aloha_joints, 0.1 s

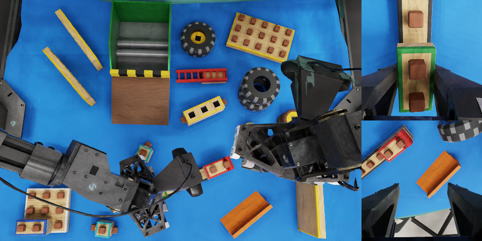R joints 16 -3 7 1 86 119, -96 -144 219, -1 0 -100, -24 -97 1, 45. L joints -21 20 13 0 47 -45, -162 60 36, -6 -15 -99, -91 -39 12, 28. Camera -134 11 681, 21 -2 -98, 1 -100 2
[-0.372, 0.356, 0.234, 0.002, 0.813, -0.788, 0.47, 0.283, -0.050, 0.126, 0.014, 1.503, 2.085, 0.75]

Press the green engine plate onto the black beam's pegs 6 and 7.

[-0.371, 0.349, 0.250, 0.002, 0.808, -0.787, 0.28, 0.283, -0.050, 0.126, 0.014, 1.503, 2.085, 0.76]
